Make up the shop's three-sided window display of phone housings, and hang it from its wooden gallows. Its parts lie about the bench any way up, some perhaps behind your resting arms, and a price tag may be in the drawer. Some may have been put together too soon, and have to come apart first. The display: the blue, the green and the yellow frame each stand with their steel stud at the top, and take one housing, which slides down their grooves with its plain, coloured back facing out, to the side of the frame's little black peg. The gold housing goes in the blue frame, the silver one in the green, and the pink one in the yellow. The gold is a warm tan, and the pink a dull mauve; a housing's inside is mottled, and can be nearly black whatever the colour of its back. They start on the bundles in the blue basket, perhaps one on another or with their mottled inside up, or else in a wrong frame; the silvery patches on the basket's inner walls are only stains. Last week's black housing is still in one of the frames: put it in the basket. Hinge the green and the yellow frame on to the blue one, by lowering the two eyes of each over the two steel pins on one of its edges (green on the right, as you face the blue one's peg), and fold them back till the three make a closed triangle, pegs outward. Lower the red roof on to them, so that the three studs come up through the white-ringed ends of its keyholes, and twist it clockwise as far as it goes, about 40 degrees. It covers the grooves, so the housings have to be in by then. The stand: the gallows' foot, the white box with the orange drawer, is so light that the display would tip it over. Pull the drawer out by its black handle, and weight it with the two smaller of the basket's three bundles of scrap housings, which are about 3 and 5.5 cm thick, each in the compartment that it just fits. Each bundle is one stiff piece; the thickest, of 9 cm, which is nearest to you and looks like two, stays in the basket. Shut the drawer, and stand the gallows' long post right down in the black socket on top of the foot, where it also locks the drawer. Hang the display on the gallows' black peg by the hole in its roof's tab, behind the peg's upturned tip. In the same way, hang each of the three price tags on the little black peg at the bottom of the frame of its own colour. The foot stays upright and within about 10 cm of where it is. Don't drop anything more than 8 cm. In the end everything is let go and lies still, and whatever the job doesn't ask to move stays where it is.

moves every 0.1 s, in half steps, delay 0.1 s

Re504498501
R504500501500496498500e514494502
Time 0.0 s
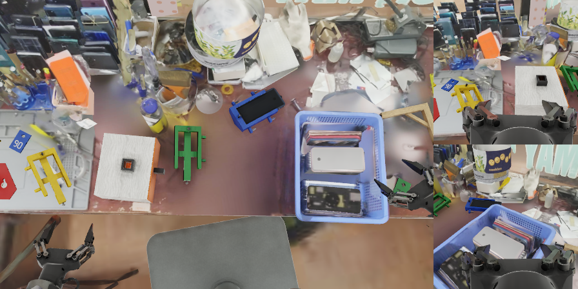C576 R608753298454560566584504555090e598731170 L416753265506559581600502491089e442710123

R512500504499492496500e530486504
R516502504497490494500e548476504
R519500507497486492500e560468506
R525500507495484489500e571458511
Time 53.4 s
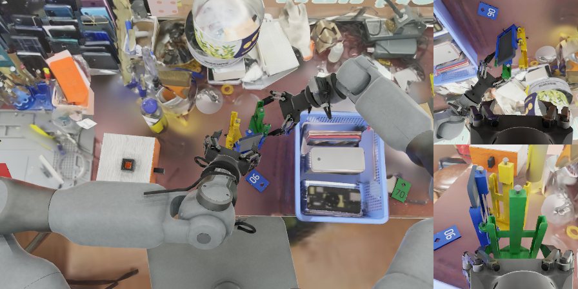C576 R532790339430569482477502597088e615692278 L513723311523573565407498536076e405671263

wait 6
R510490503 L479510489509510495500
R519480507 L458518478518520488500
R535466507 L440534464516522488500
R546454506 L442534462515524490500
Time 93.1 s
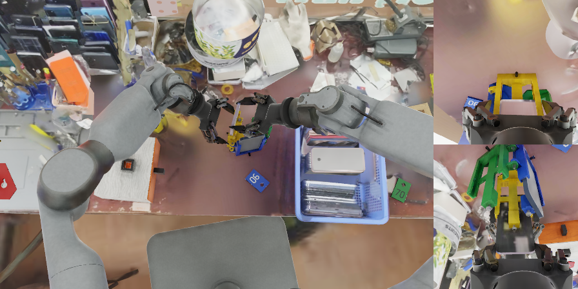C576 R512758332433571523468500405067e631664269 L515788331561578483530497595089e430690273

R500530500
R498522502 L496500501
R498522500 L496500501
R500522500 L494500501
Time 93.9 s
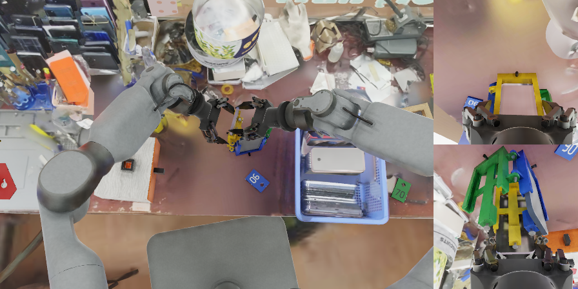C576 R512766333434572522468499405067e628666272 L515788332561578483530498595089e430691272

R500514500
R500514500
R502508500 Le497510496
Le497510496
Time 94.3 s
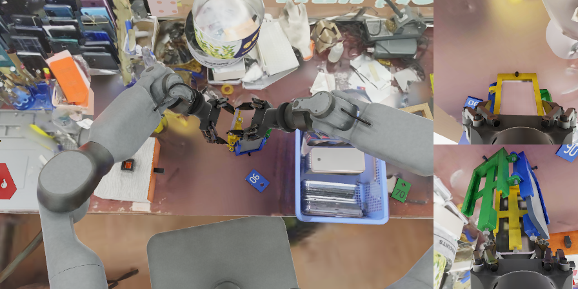C576 R512768333434572522468499405067e628667272 L514788332560578483530497595089e430691272

R500502500500500500514 L504500499
R500502500500500500510
R500502500500500500507
hold
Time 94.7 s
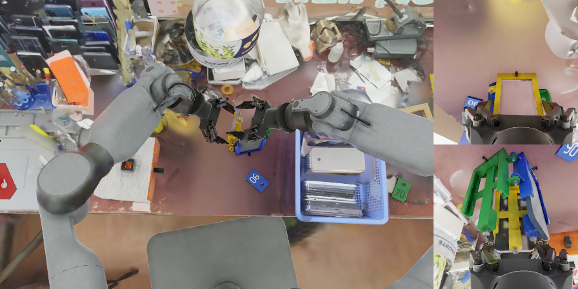C576 R512768333434572522468499405076e628667272 L515788332561578483530497595089e429692272

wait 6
R502470500 L492490503
R502440500 L483478504
R498428502 L481474508
R502450498502514502500 L474456511
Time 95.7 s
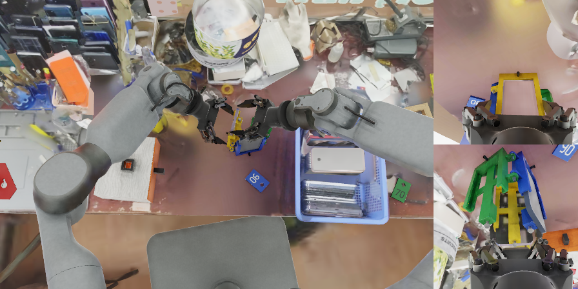C576 R513762332435573521468499405076e629666271 L513786331561578483530498595089e427691272

R509474491500528502500 L467440508
R506488485500520502500 L475452509
R506494485500518500500 L464472499502488500460
R510496487500526500500 L445482487498476500460
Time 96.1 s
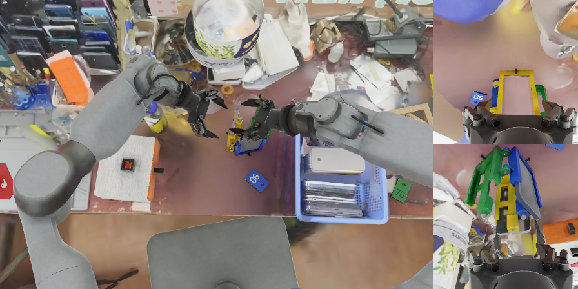C576 R514758332438572532454500411076e633665266 L507778333561578484528497596084e420686270

R505496480498520502500 L441484488498478500460
R505500478498520502500 L449484487500478500473
R510498487500524500500 L448484483498476500485
R505498480498522502500 L442488484498478502494
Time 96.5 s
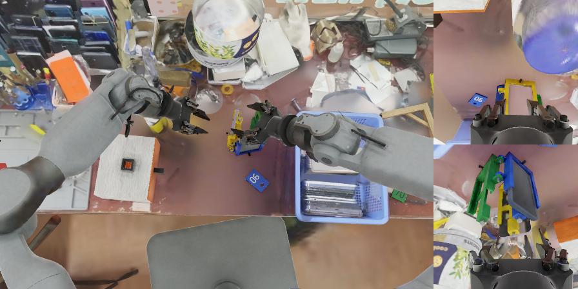C576 R516757330445572543439500421076e635666263 L495776331562578494510499599036e406684262

R504498482500522502500 L443488487500478502500
R506498483500524502500 L442488484498476500500e443498442
R505500480498520502500 L441490486498476500500e449500443
R505498480500520502500 L444494485498476500500
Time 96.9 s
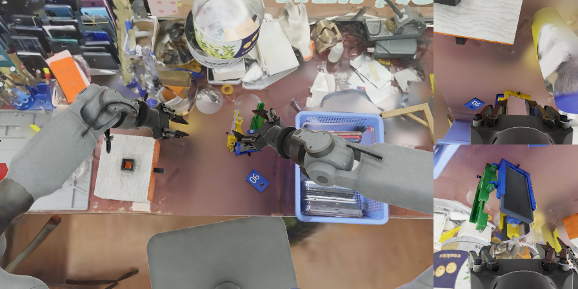C576 R518757328453572552426500433076e635668263 L481774329561579505492501600033e394682251

R506498483500524500500 L440494480498476500500
R501500480498522500500 L442496484498478500500
R498498482500520502500 L442496484498476500500
R501498480500522502500 L438496484498474502500
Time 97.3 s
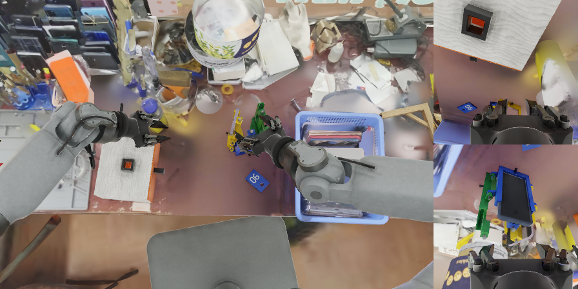C576 R521757326463571560415500448076e634670265 L468773326559580514474502597033e385681239

R501502480498520502500 L442496484498476502500
R499500480498520502500 L445496485498476500500
R502498482500524500500 L438496484498474500500
R496498481500520502500 L440498484498476502500
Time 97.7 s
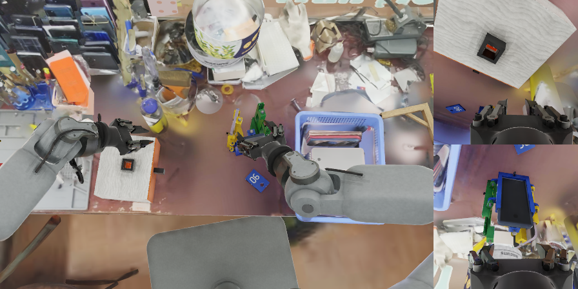C576 R523757324475571566406500465076e630672269 L455773323554580524457503590033e379679228

R495500479498518502500 L442498484498478502500
R502500482498522500500e463508536 L440498484498476500500
R496500483500520502500e463506538 L437500486498476500500e485502446
R491500489500508502500 L440500484498476502500e487502448
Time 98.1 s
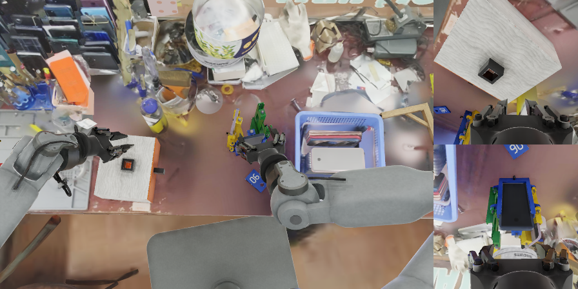C576 R525757322487571569402499482076e625675275 L442773321549581532441504581033e375677217

R491500493 L435498486498474502500
R499498496 L441498486498476502500
R498498498 L439500486498476502500
L438500484498474500500
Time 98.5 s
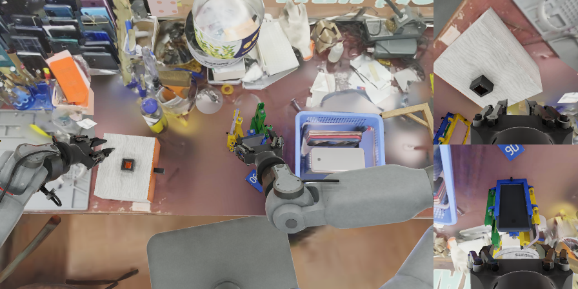C576 R524757321488571569401499484076e622675277 L428773318541583539427504569033e373676208

L437500486498476500500
Re495484507 L440500484498476502500
Re495482507 L433500485498474502500
R496496499 L440500484498476502500
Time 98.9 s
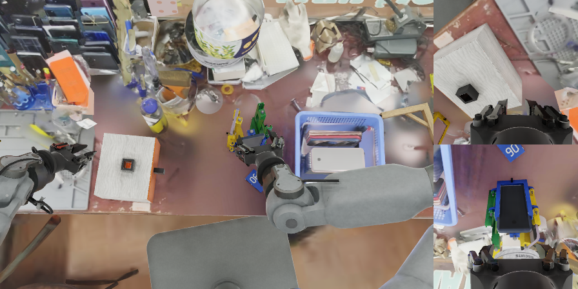C576 R524757321488571569401499484076e622674277 L415773315533584544416504554033e372674200

R496498498 L437500486498476502500
L435500486498474502500
L435502486500476502500
L438502484500476502500
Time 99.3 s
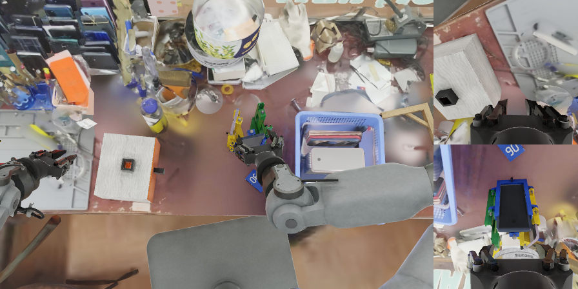C576 R524757321488571569401499484076e621673278 L401773312523585548407504538033e372672194

L433502485498472502500
Re495484507 L439500486498476500500
Re493482507 L437502486498476500500
L425504484498472502500
